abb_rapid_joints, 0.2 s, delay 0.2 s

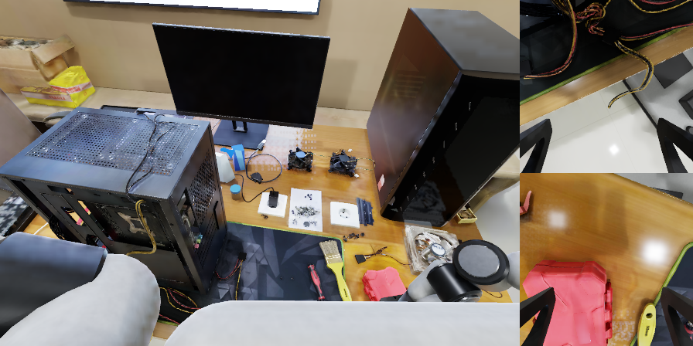R joints -20 85 -67 -131 -86 -38 -43, 208 -230 76, -8 -1 -100, -16 99 0, 90. L joints 26 125 -47 -119 49 -35 1, 184 398 92, 42 -29 -86, -57 -82 0, 88. Torso joints 720. Base. Camera 64 57 689, 70 0 -72, 1 -100 0
T_ROB_R: MoveAbsJ [-19.6,84.8,-66.5,-131.0,-85.9,-37.9,-42.9], vmax, fine, tool0;
T_ROB_R: g_MoveTo 89.7;
T_ROB_L: MoveAbsJ [25.6,124.7,-47.4,-119.2,48.5,-35.0,1.0], vmax, fine, tool0;
T_ROB_L: g_MoveTo 88.2;
Set_torso [720.0];
Set_base [0.0,0.0,0.0];

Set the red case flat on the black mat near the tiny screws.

T_ROB_R: g_MoveTo 90.0;
T_ROB_L: g_MoveTo 90.0;
Set_base [0.3,-19.5,0.6];
